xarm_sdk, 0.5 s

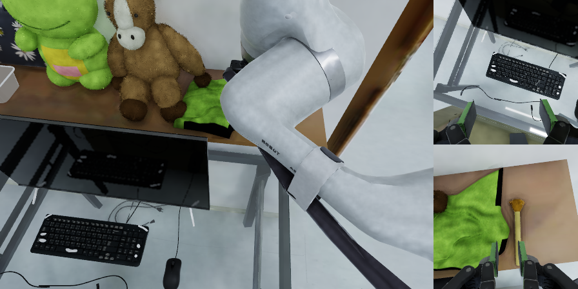R 499 -218 129, 43 -20 -88, -43 -90 0, 31. L 353 442 -5, 47 -1 -88, 0 -100 1, 88. Camera 69 -15 557, 56 -13 -82, -22 -97 0
right.set_servo_cartesian([499.0, -217.9, 128.7, -180.0, -28.1, -25.3])
right.set_gripper_position(297)
left.set_servo_cartesian([352.8, 442.4, -4.8, 179.4, -28.3, 0.4])
left.set_gripper_position(850)

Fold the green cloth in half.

right.set_servo_cartesian([524.1, -222.0, 79.6, -180.1, -28.2, -25.2])
right.set_gripper_position(300)
